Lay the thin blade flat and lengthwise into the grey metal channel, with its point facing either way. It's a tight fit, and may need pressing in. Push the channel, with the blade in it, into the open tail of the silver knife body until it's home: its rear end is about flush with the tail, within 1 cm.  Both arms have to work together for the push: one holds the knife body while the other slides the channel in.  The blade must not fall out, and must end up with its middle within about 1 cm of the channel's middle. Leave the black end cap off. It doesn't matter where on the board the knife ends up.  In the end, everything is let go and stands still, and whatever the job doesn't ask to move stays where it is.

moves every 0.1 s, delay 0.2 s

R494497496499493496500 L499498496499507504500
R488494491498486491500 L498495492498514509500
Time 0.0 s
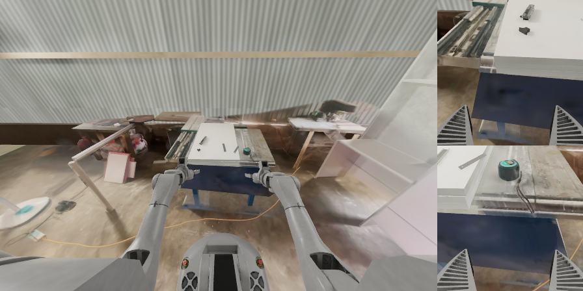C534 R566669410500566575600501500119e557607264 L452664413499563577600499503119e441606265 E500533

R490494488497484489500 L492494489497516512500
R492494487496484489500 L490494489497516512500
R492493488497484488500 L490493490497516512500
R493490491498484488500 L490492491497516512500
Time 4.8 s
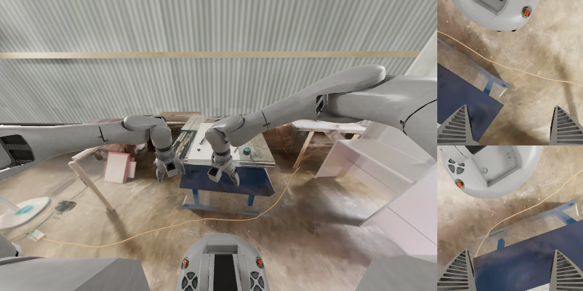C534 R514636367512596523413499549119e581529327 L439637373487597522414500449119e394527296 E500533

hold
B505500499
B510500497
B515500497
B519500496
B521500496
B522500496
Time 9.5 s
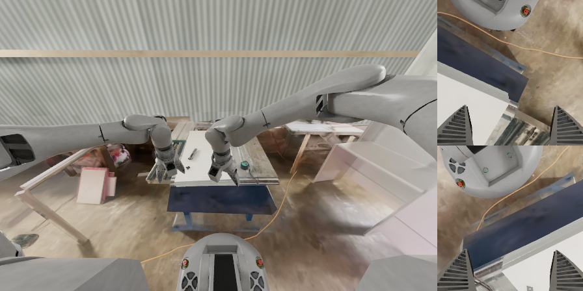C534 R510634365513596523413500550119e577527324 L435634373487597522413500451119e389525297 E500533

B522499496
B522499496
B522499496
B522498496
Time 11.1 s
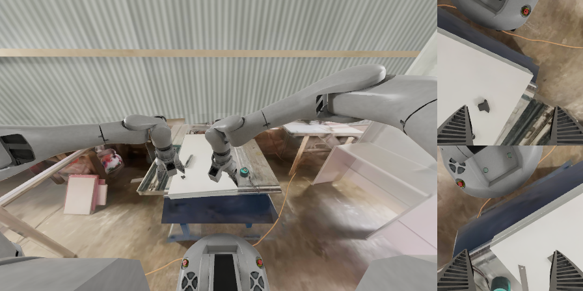C535 R511635362513596523413500550119e577528321 L435635369487597522413500451119e389525293 E500533

B522498496
B522499496
B522499495
B522499495
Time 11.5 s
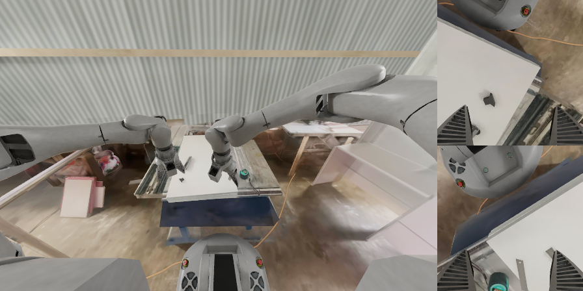C533 R508637361513596523413500549119e575529320 L433637368487597522413500450119e387527291 E500533

B522499496
B522499496
B522499496
B522499496
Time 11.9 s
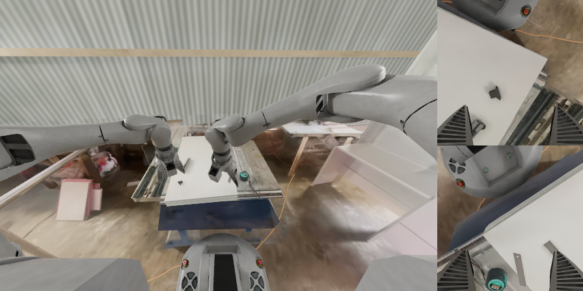C533 R507636366513596523413500548119e574528326 L432636372487597522414500450119e387526295 E500533

B522499496
B522499496
B522498496
B523498496
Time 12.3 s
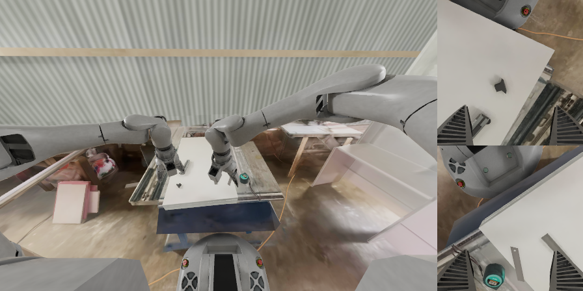C533 R512633366513596523413500550119e579525325 L436633373487597522413500451119e390523297 E500533

B523498496
B523499496
B522499496
B522499496
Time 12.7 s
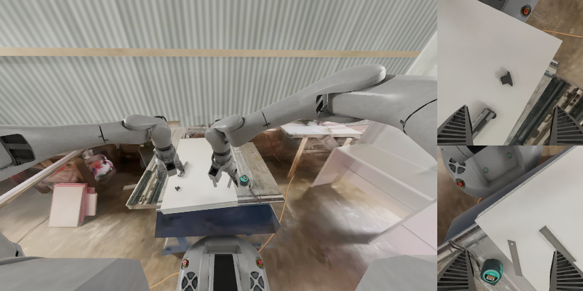C533 R510633366513596523413500549119e577525325 L435633372487597522414500450119e390523295 E500533

B522499496
B522499496
B522499496
B522499496
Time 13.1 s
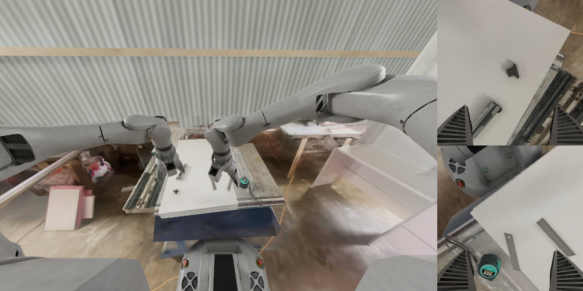C533 R514632370513596523413500550119e580524328 L438632377487597522413500451119e392522301 E500533

B522499496
B522499496
B522499496
B522499496
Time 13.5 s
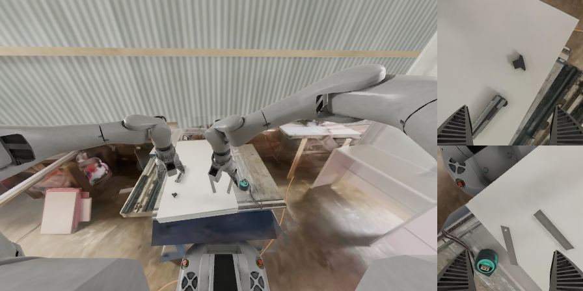C532 R514631366513596523413500549119e581523326 L439631373487597522413500450119e393521296 E500533

B523499496
B523499496
B523499496
B522498495
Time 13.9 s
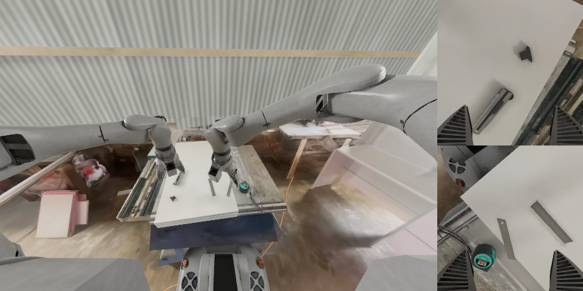C533 R509632365513596523413500550119e576525324 L434632373487597522413500451119e388523297 E500533

B522498496
B522498496
B522499496
B522499496
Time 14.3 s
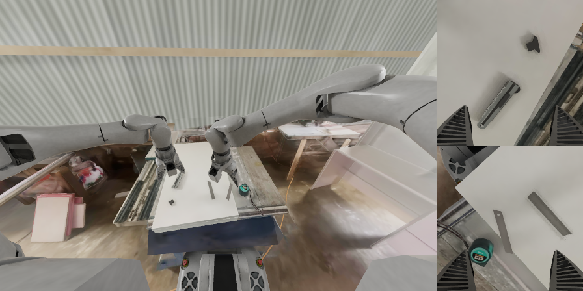C533 R512633366513596523413500549119e578525325 L436632373487597522413500450119e390523296 E500533

B522499496
B517499497
B513499498
B508499499
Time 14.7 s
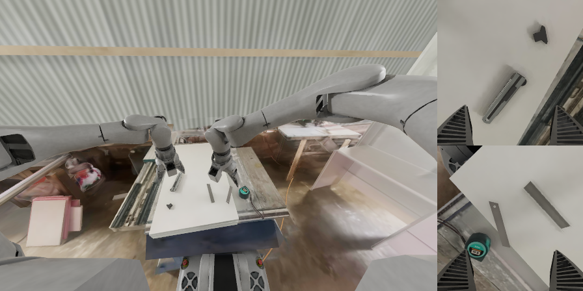C533 R510632365513596523413500549119e577525325 L435632372487597522413500450119e389522295 E500533

hold
hold
hold
hold
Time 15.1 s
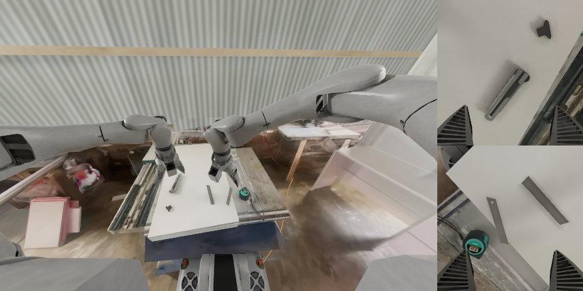C533 R512635367513596523413500549119e580528326 L437635374487597522413500450119e391526297 E500533

R502510495495496502500
R505519491490491504500
R506515493493494503500
R507515493494495503500e507492499
R505516493493494503500e505491499
R503510498494494503500
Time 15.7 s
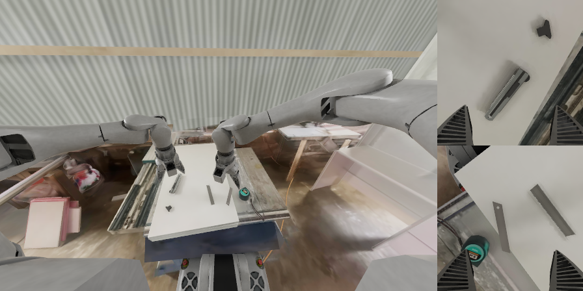C533 R514641364507599515409501541119e584529325 L437635374487597522413500450119e391526297 E500533

R501506499496496502500
R503508496496497502500
R503509495496497502500e501498500
R504510496496497501500e500497501
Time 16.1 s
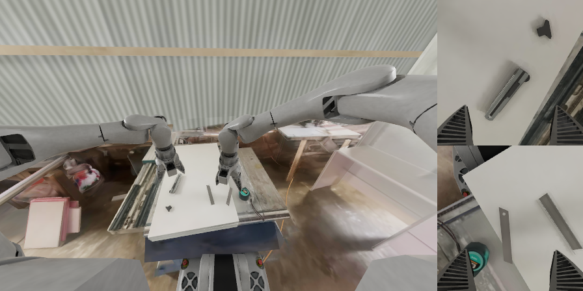C533 R515644363503600508406500534119e585528325 L437635374487597522413500450119e391526297 E500533

R500504500498497501500
R500504499498498501500
R502506498497498501500
R502507497497498501500
